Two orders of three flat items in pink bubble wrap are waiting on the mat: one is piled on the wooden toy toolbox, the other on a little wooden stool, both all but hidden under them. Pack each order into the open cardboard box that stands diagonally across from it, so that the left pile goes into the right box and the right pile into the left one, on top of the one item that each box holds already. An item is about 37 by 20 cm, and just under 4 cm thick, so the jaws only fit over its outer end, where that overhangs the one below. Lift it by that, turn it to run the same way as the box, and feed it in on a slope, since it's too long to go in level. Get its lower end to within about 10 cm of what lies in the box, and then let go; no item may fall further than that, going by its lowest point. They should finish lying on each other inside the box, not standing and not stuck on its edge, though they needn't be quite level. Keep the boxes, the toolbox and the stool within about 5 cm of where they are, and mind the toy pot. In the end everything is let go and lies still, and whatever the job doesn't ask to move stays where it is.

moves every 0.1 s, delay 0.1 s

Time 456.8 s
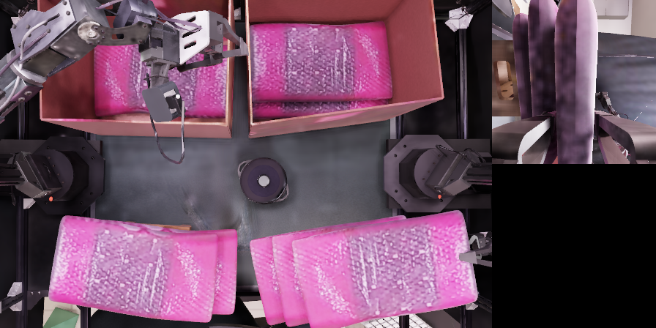C589 R609680204402499481499600499032 L496639295569572504572431497053

R500493501 L480512481503498508500
R498488501 L480513482502498508500
R497484500 L476516482502496508500
R497480499 L472516476503496508500
R499483499497499501490 L482514482503498507500
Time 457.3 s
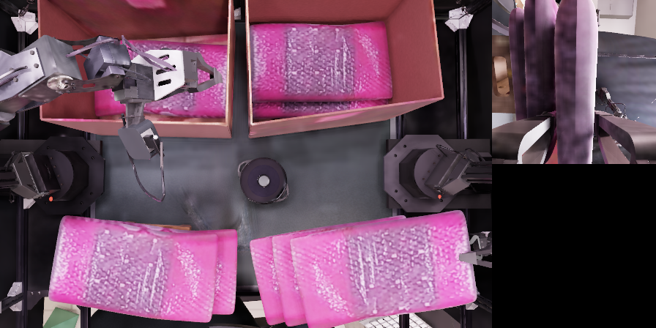C589 R608677204402501483500600502032 L485639284563577510577436498053

R497480498497499501490 L484516486502498507500
R496478497497499501490 L484517488502497507500
R495477497496499502490 L484516487502497506500
R497479496496499502490 L487515488502498506500
R499483497496499502490 L492515495501498506500
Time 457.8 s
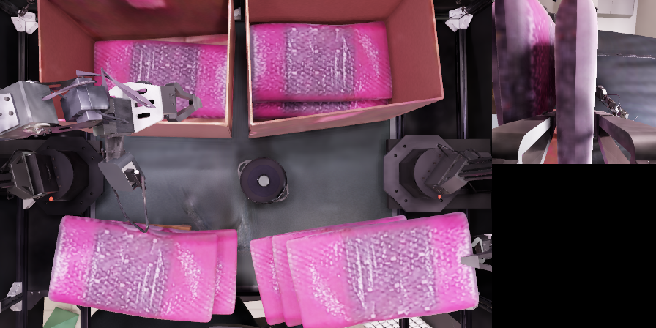C589 R606672204401501483501600503032 L477640275560579515580440498053

R499485497496499501490 L494515497501498505500
R500486497496499501490 L495515498501498505500
R500486497496499501490 L496515496501499505500
R500486496497499502490 L496514497501499505500
R500486496496499502490 L496516497501499505500
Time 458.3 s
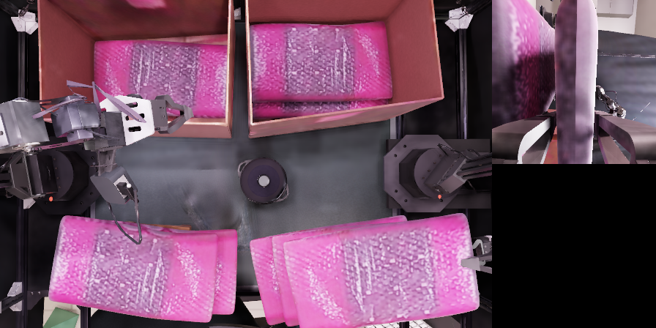C589 R604669204401501483501600503032 L474641272558579517581441498053

R500486497496499501490 L496515498501499505500
R501488497496498501490 L497515498500499505500
R502489497496498501490 L499514500500499505500
R503491497496499501490 L501513502500499505500
R504491497497499502490 L502513503500499505500
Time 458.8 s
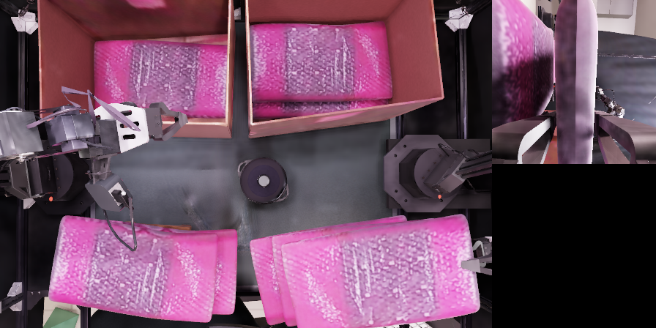C589 R603667204401501483501600503032 L472642270557580517582442498053

R503492497496499502490 L503513503500499504500
R504492497496499502490 L503512503500499503500
R503494497497499501490 L504512504500499503500
R503496498 L503511503501499503500
R502498499 L502507503
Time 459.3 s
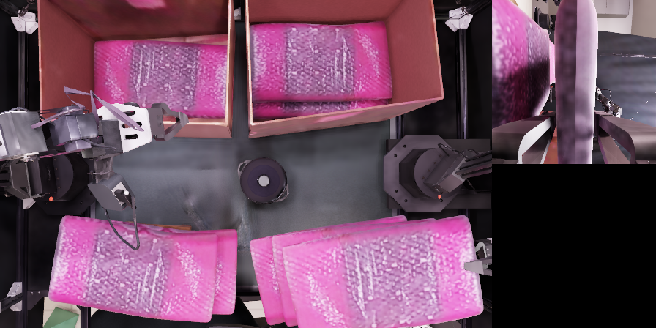C589 R603665203402499483499600501032 L472644271555581518583444499053

L501504501
L501502500
hold
hold
hold
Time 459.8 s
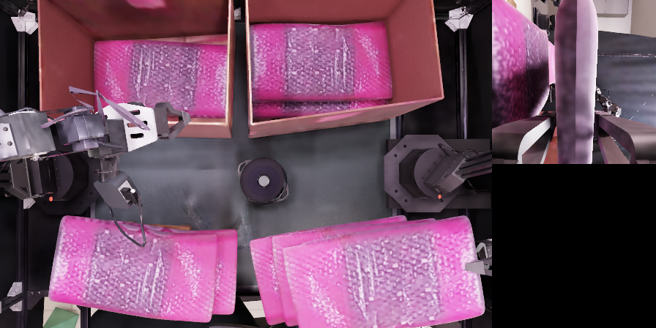C589 R603665203402499483499600500032 L472645271554582519583445499053

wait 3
R490494501501501498490 L492502492501499501500
R480489502502503496490 L483504483501499502500
R469484505503505494490 L475505475502499502500
R464482506503506493490 L471506472503498502500
R469484506502505494490 L474506477504499502500
R469483506500505494490 L474507478504499501500
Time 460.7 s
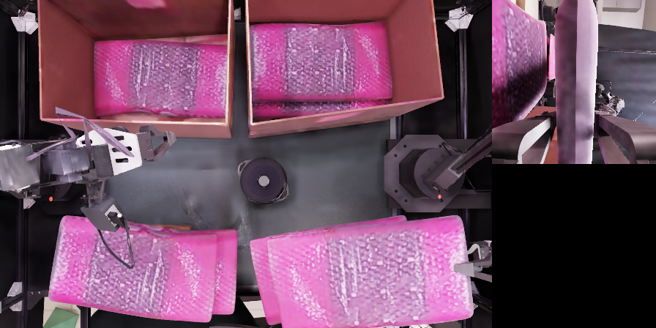C589 R593659205401507488507600504032 L464647261552583522585447499053

R468481506500504494490 L472508479504499501500
R464479507500505494490 L470510476504499501500
R476485504500503496490 L480506483
R477484505499502496490 L481507486
R474481506500502496490 L479508487502498501500
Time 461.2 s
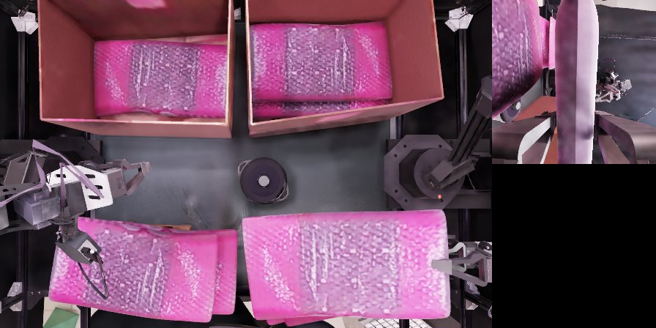C589 R581653208401515494515599504032 L454650252552582525585447499053

R467476509500503495490 L474509481503499501500
R476482506499503497490 L482507486503501501500
R477481506499501498490 L483507487503501500500
R475478507500500498490 L480508489
R471475511499502497490 L478509483
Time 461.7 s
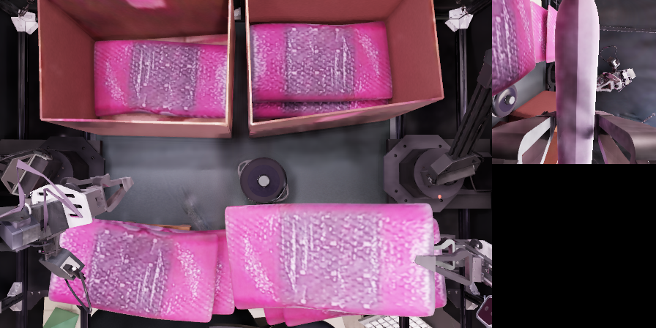C589 R571647212403522498522597505032 L445653245552581527585447499053

R470473514498503498490 L476509483503501499500
R470472514498502498490 L475510484503501499500
R475477511 L479508486503501499500
R476476513498500499490 L479509487503501498500
R475474514499500500490 L476510487503501498500
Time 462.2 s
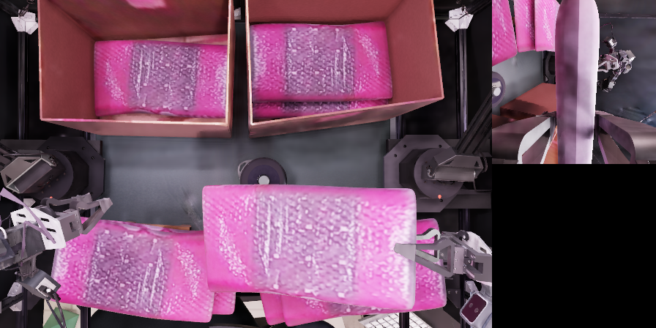C589 R558637220404527503527596503032 L434657236554580527583445498053

R479477510 L481508488503502498500
R478476513499501501490 L480508487503502497500
R477474514499500500490 L477510488503501496500
R481477512 L481508489503502497500
R480477515498501502490 L480508489502503496500
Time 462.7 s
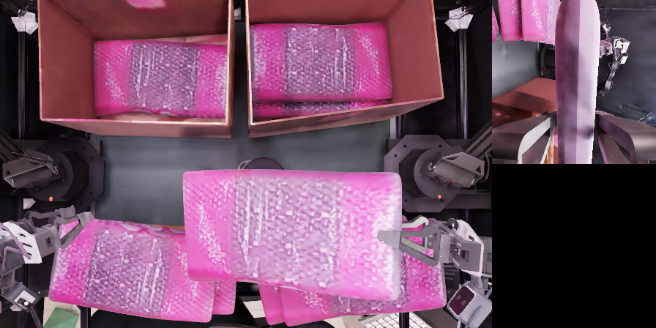C589 R549629228405529507529596502032 L423661228558578526581442493053

R479474516498500502490 L477510489502502495500
R482477512 L482507490502503496500
R481477516498502503490 L480508489503504495500
R479477516499501502490 L477511489502502493500
R482478514499500503490 L479509489503503494500
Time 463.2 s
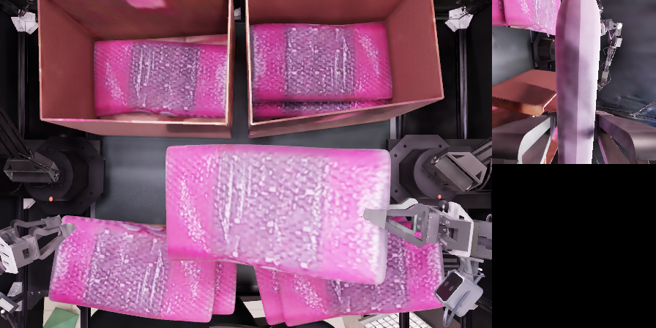C589 R541623235405530509530595502032 L414665223563574523577436493053

R481478519498501503490 L477510489503504493500
R480477521498501503490 L475511490502503490500
R481478519497502504490 L477510490502505491500
R481479523497503504490 L476511490502506490500
R479479524498502503490 L475512490500504488500
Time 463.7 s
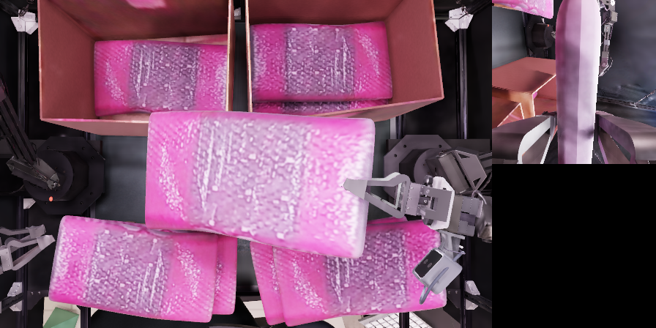C589 R534619246406530515531595500032 L404670218571568518570429488053

R480478523498501504490 L475512490500505488500
R480479528497502504490 L477513490500506486500
R479478529497502505490 L479514491499505485500
R480479528497502505490 L481514491498505485500
R480480531497502505490 L485514491497506486500
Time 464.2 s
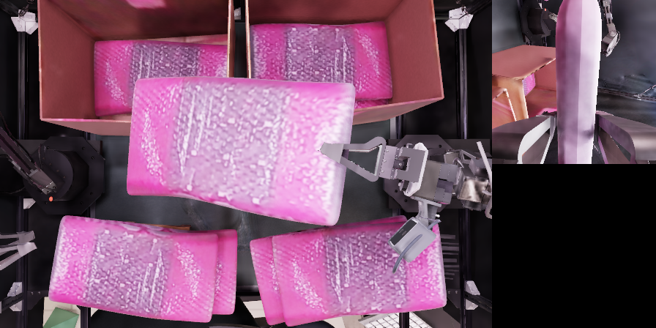C589 R525617260408533520533594498032 L392677213584553510554417485053

R479481531497501505490 L489514491497506486500
R478480532497502505490 L491514490496505486500
R478482533497502505490 L494514490496505485500
R478484534498501505490 L497513490495505485500
R477485534498500505490 L499513490495505485500
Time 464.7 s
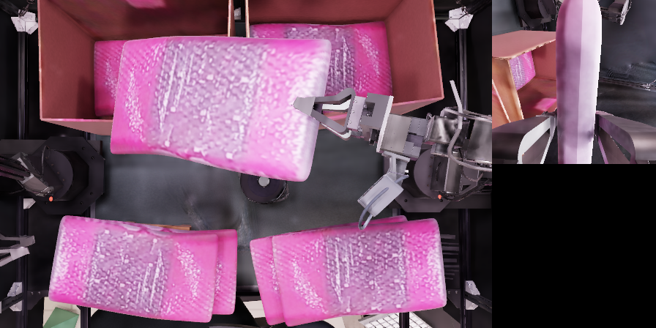C589 R517617273410536523537593496032 L388684210593538502537408487053

R484484524497500506490 L500507493497503489500
R484486523497499505490 L502507493497504490500
R480490523498498503490 L504508491495504488500
R477493530497498502490 L503511489495505487500
R485490523497500504490 L503506492497503490500
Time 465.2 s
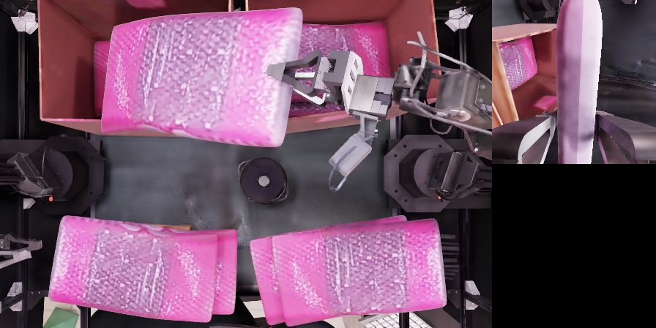C589 R509620285411541520541591495032 L387689206597522494522403491053

R484493520497498503490 L504504494497503491500
R480496519498496502490 L505505493496503491500
R475502523497496500490 L506507492496504489500
R484498519498498502490 L505503493497503492500
R483506516498498500490 L505502495497502493500
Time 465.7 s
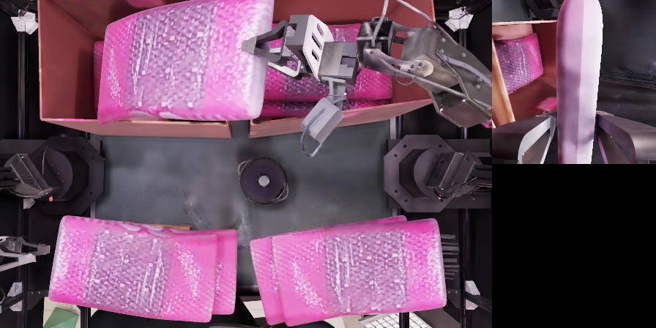C589 R501625294413547516546588493032 L388693202599510488509401495053

R479513514498496498490 L506502496497502493500
R474519516498495496490 L506502495497502493500
R480515510499496498490 L505500497498501495500
R480512507499496499490 L505498499499500497500
R477502508500497502490 L504497500
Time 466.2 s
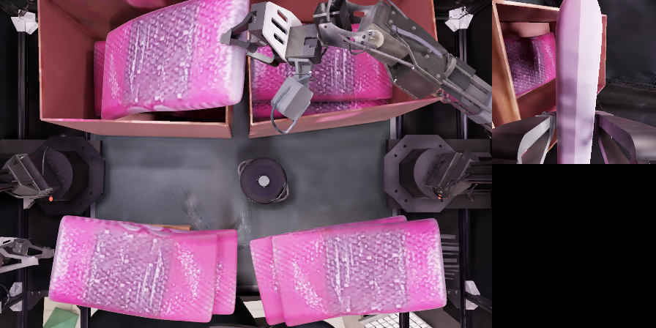C589 R493638301419557509557582493032 L389695200599503484503400499053

R473506509499497502490 L505496501
R481498506499498504490 L504497501
R480496504500498504490 L505496501
R475497503500498504490 L504497501
R471503504500498503490 L503498501
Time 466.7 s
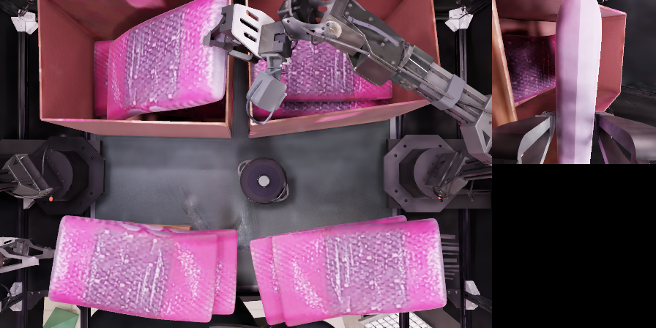C589 R484650305423563506563577494032 L390695200599502485502400499053

R479494500501498505490
R480490497501498506490
R480487498501498507490
R479488499501499507490
R481486498501499507490
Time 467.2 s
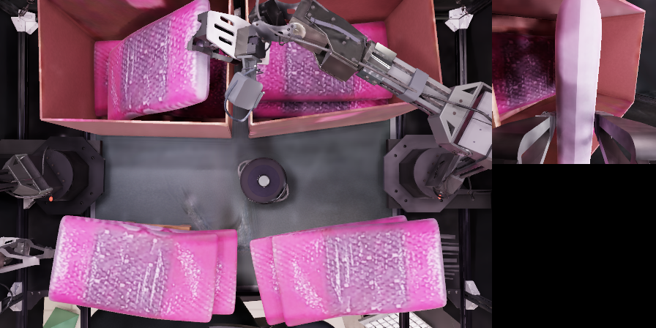C589 R477658306425567504566575496032 L390695200599501485501400499053

R486482497501499508490
R488480497501499508490
R488478497501499508490
R488477497500500508490
R488477496501500508490
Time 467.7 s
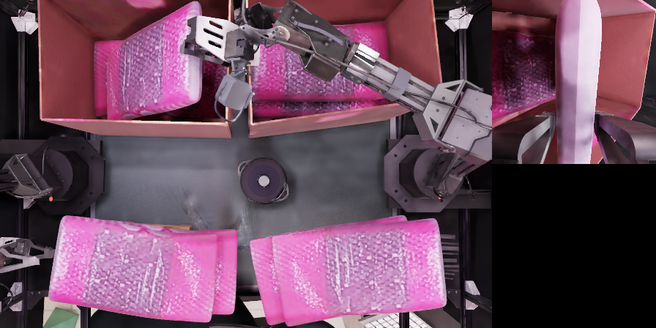C589 R473663306426568503568574497032 L390694200599501485501400499053

R488479496500500508490
R488480497500500508490
R490479497500500508490
R492477496500500508490
R494476496499500507490
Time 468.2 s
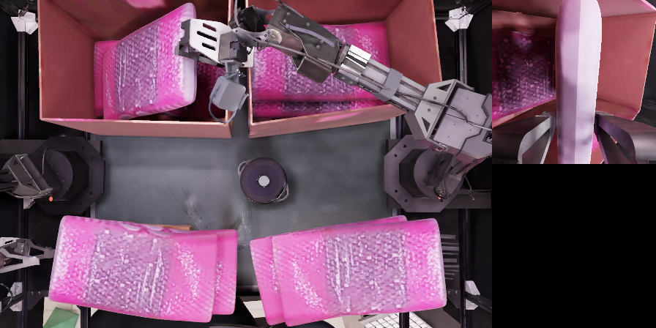C589 R471664306426567504567574499032 L390694200599501485501400499053

R495476496500500507490
R495476496500500507490
R496476497500500508490
R497476498499501507490
R498479497500500506490
